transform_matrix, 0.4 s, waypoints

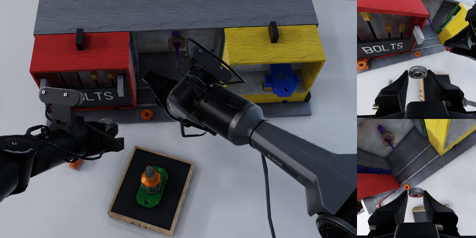R 374 22 115, 44 12 -89, -50 -79 -35, 32. L 321 161 115, 60 -41 -68, -29 -91 29, 38. Camera -9 17 755, 48 0 -88, 1 -100 0
right matrix: 0.744 -0.502 0.442 0.374 -0.603 -0.789 0.117 0.022 0.290 -0.354 -0.889 0.115; gripper: 0.032
left matrix: 0.744 -0.287 0.603 0.321 -0.019 -0.912 -0.411 0.161 0.668 0.294 -0.683 0.115; gripper: 0.038

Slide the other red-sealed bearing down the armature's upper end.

right matrix: 0.585 -0.784 0.207 0.327 -0.801 -0.517 0.302 0.024 -0.130 -0.342 -0.930 0.140; gripper: 0.024
left matrix: 0.744 -0.287 0.603 0.321 -0.019 -0.912 -0.411 0.161 0.668 0.294 -0.684 0.115; gripper: 0.031
